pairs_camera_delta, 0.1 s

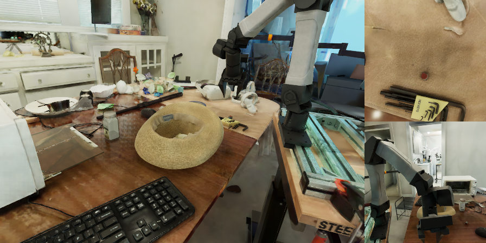R 213 -113 886, 18 65 74, 91 18 -37, 51. Camera 389, 5 -91 -41

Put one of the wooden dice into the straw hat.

position x=+10 y=+1 z=+25 rotation rx=-2.9 ry=+5.2 rz=+7.2 grip=+1
